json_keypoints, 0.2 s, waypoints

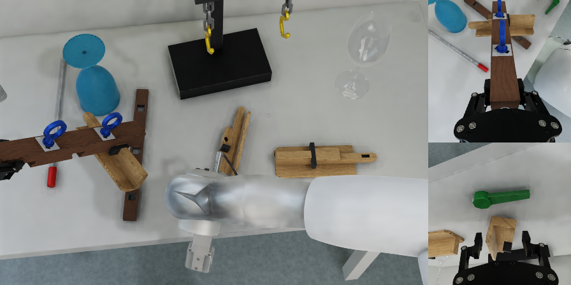R 525 14 42, 50 -13 -86, 26 96 1, 56. L 483 334 258, 34 -47 -82, -82 -57 -1, 34. Camera 93 53 1040, 45 -2 -89, -5 -100 0
{"right": {"points": [465.5, 29.6, 145.3, 514.9, -22.8, 42.1, 535.1, 50.8, 42.6]}, "left": {"points": [442.5, 389.7, 356.1, 460.7, 318.4, 257.5, 505.0, 349.0, 258.3]}}

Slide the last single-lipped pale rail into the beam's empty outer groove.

{"right": {"points": [468.7, 28.1, 138.5, 517.2, -24.2, 34.6, 537.9, 49.9, 35.5]}, "left": {"points": [442.4, 389.5, 356.0, 474.6, 328.0, 257.6, 491.0, 339.4, 257.9]}}
